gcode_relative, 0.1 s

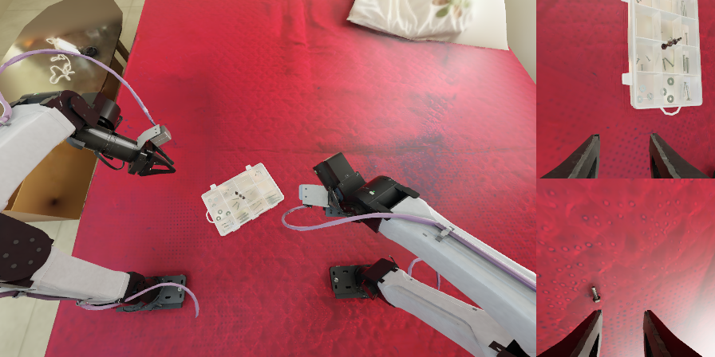R 239 -227 101, 33 -13 -93, 94 -5 34, 27. L 331 237 153, -10 -60 -79, -81 -42 42, 33. Camera 108 -32 633, 34 -2 -94, -5 -100 0

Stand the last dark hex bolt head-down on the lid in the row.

T1 G91 G1 X-2.8 Y-4.7 Z-6.4 A-1.8 B1.0 C0.2 S27.6
T2 G91 G1 X0.0 Y0.0 Z0.0 A0.0 B0.0 C0.0 S32.1
